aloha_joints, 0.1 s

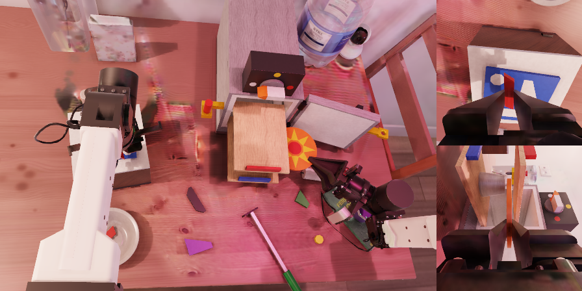R joints 2 119 38 83 -51 -90, 416 -147 119, 59 81 1, 0 0 100, 6. L joints -4 115 111 -73 -5 -19, 435 286 159, 21 8 -97, -27 96 2, 11. Camera 147 201 847, 38 -16 -91, -6 -99 15
[-0.071, 2.013, 1.938, -1.268, -0.089, -0.332, 0.12, 0.043, 2.079, 0.661, 1.445, -0.884, -1.565, 0.07]

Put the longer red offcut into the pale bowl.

[-0.058, 1.840, 1.695, -1.170, -0.049, -0.194, 0.00, 0.074, 2.089, 0.689, 1.420, -0.865, -1.574, 0.00]
